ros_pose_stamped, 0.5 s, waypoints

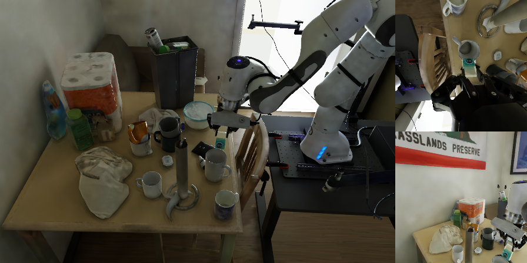R 444 96 211, 7 -12 -99, 100 -6 8, 40. Camera 529 982 1000, 1 -75 -66, -100 -3 2
pose: {position: {x: 0.4439, y: 0.0963, z: 0.2114}, orientation: {x: 0.728, y: 0.682, z: -0.013, w: 0.067}}
gripper: {position: 0.0400}

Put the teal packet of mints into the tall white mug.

pose: {position: {x: 0.4585, y: 0.1254, z: 0.2130}, orientation: {x: 0.714, y: 0.697, z: -0.038, w: 0.052}}
gripper: {position: 0.0004}
